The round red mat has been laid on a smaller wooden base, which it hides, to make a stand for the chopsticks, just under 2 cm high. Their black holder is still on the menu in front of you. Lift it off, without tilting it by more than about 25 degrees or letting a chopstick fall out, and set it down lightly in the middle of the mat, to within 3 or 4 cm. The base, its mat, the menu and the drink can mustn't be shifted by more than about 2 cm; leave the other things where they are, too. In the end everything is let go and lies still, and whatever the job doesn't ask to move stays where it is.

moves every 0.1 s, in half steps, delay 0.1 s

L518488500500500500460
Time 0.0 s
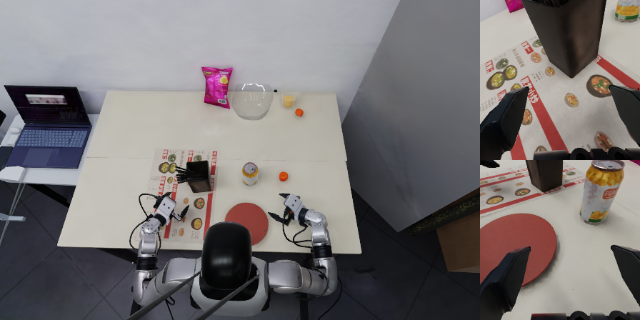C562 R532759341421541546551501586083e568740272 L440761345542542581583519447083e427743261

L538474503500500500460
L568458504499486496465
L583448507498472491485
L594448511494456487495
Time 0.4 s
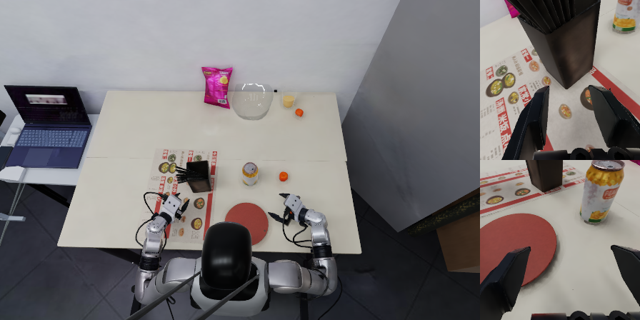C562 R532759341421541546551501586083e568740272 L449754347536539585587518455036e431746268

L593456512489448486500
L584470524484444487500
L579484534481448492500
L558496549481456492500e580484595
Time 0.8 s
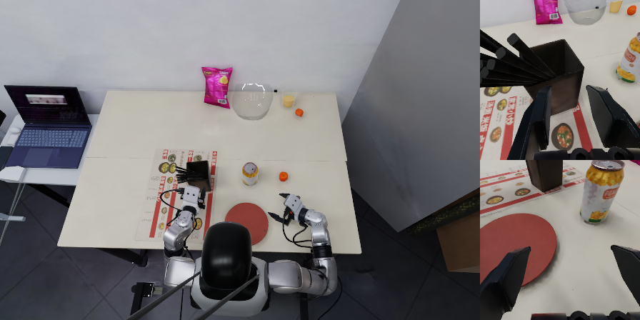C562 R532759341421541546551501586083e568740272 L463745354508538592599506489036e447753287

L545496562484460490500
L524504552488468492500
L509506539495476497500
L503500523498488501500
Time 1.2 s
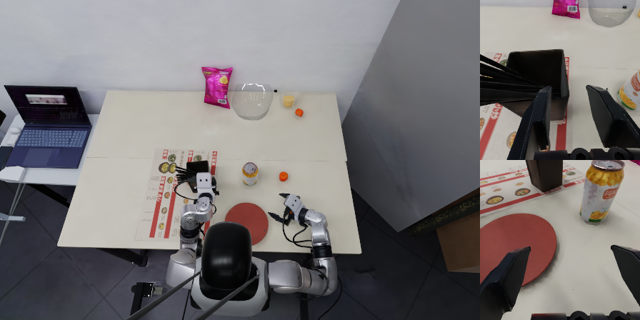C562 R532759341421541546551501586083e568740272 L467745363491545589599499510036e457751298

L509496511
L514494504
L513492503
L513492503
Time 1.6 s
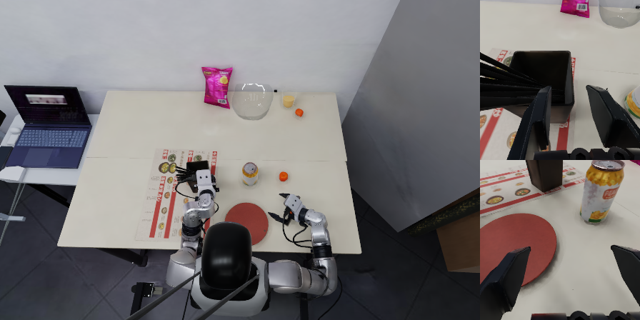C562 R532759341421541546551501586083e568740272 L467745364488546588599499513036e457750299

L513492503
L508494501
L506498501
hold
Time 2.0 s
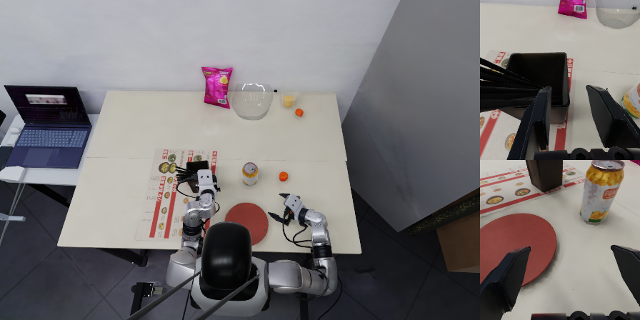C562 R532759341421541546551501586083e568740272 L468744364490545589599500512036e458750299

hold
hold
hold
L497508513497498500500
L495516525493498501500
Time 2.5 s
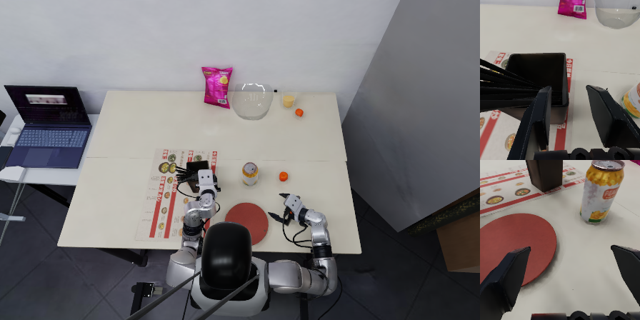C562 R532759341421541546551501586083e568740272 L468744365489545589599500512036e457749300

L492530540487498500500
L491540549484498500500
L491542549483498501500
L491540543486498501500
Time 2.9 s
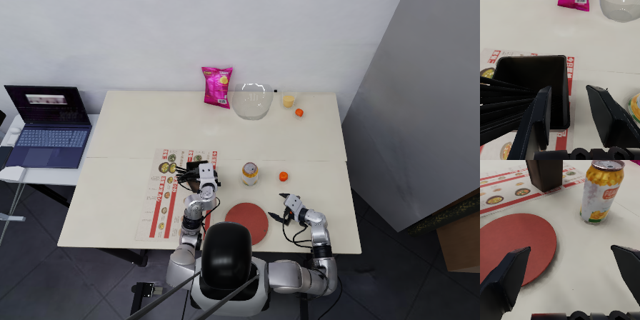C562 R532759341421541546551501586083e568740272 L468750372489552585599502512036e456747303

L492530532488498502493
L490522523493498501493
L494508512497498500468
L495502507500498500471
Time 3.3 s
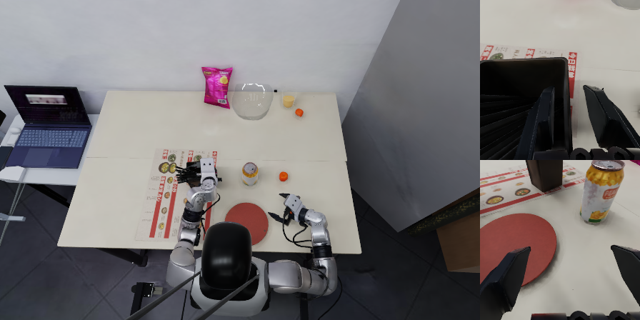C562 R532759341421541546551501586083e568740272 L467755377488557581599503512015e455745306

L498496504502498499486
L500496503
L498496501
L498496501
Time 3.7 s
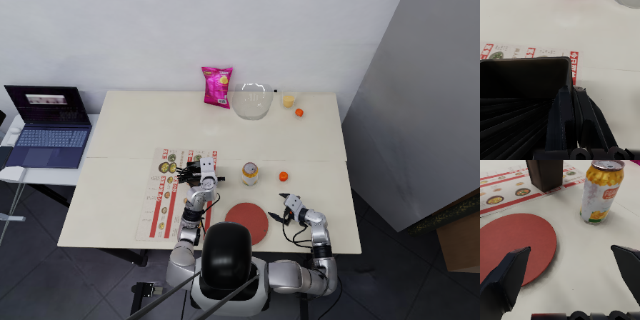C562 R532759341421541546551501586083e568740272 L467755377488557581599503513003e455744306

L500484500
L500472500
L503456497
L504444499
L504458499
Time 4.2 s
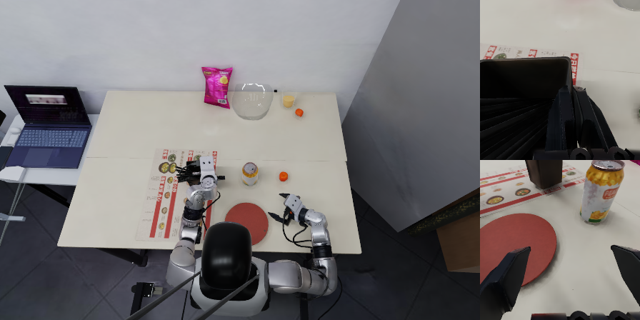C562 R532759341421541546551501586083e568740272 L467750376487557581599503513003e456743308

L500478500
L497490500
L501490502
L501490502
